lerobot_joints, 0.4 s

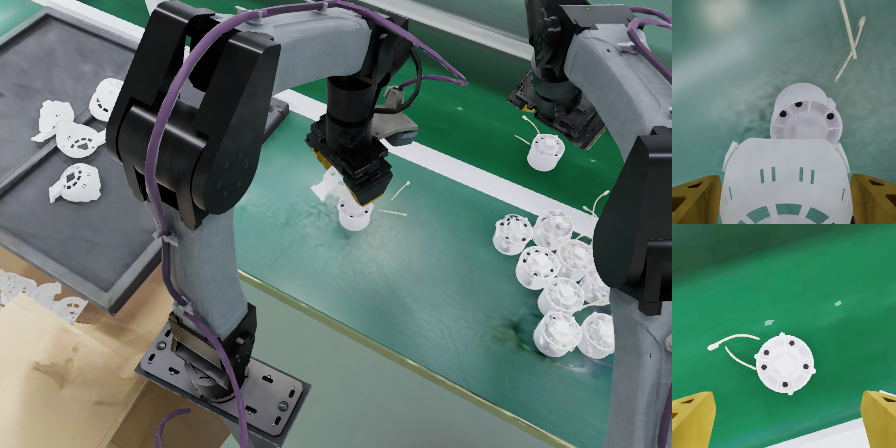R joints 27 136 124 -57 22 44, 512 -39 109, 47 -19 -86, -36 -93 1, 72. L joints -6 99 71 -63 0 22, 299 197 86, -1 1 -100, -47 -88 0, 61. Camera -133 8 698, 49 24 -84, 43 -90 0
{"right_j1.pos": 27.1, "right_j2.pos": 135.7, "right_j3.pos": 124.3, "right_j4.pos": -57.5, "right_j5.pos": 22.3, "right_j6.pos": 43.6, "right_grip.pos": 77, "left_j1.pos": -6.5, "left_j2.pos": 98.5, "left_j3.pos": 70.8, "left_j4.pos": -62.9, "left_j5.pos": -0.2, "left_j6.pos": 21.8, "left_grip.pos": 66}

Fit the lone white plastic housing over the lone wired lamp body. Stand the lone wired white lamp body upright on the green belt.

{"right_j1.pos": 27.2, "right_j2.pos": 136.2, "right_j3.pos": 124.9, "right_j4.pos": -57.8, "right_j5.pos": 22.2, "right_j6.pos": 43.7, "right_grip.pos": 78, "left_j1.pos": -7.2, "left_j2.pos": 98.8, "left_j3.pos": 71.0, "left_j4.pos": -62.8, "left_j5.pos": -0.2, "left_j6.pos": 21.5, "left_grip.pos": 60}
